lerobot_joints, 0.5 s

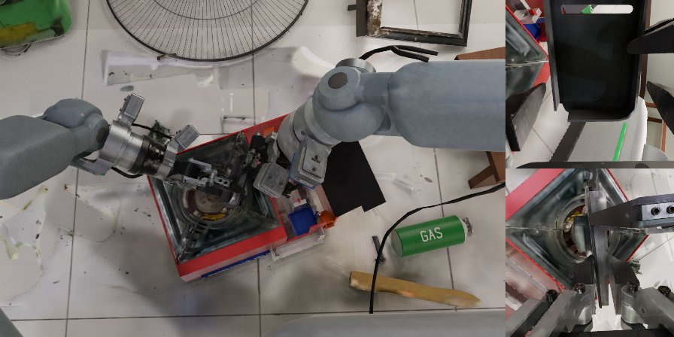R joints 22 62 -87 98 -1 6 -35, 379 71 268, -5 48 -87, 32 84 44, 12. L joints -7 -45 93 -70 -103 37 57, 351 93 238, -28 -86 -43, -18 -39 90, 86. Camera 105 62 1183, 30 -1 -96, -2 -100 0
{"right_j1.pos": 22.2, "right_j2.pos": 61.9, "right_j3.pos": -86.9, "right_j4.pos": 97.8, "right_j5.pos": -0.6, "right_j6.pos": 6.4, "right_j7.pos": -35.3, "right_grip.pos": 12, "left_j1.pos": -7.3, "left_j2.pos": -44.5, "left_j3.pos": 93.3, "left_j4.pos": -69.6, "left_j5.pos": -102.6, "left_j6.pos": 37.0, "left_j7.pos": 57.3, "left_grip.pos": 85}

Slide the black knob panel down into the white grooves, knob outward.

{"right_j1.pos": 22.2, "right_j2.pos": 61.9, "right_j3.pos": -86.9, "right_j4.pos": 97.8, "right_j5.pos": -0.6, "right_j6.pos": 6.5, "right_j7.pos": -35.3, "right_grip.pos": 0, "left_j1.pos": -12.0, "left_j2.pos": -41.4, "left_j3.pos": 97.0, "left_j4.pos": -68.8, "left_j5.pos": -99.6, "left_j6.pos": 37.2, "left_j7.pos": 62.6, "left_grip.pos": 85}
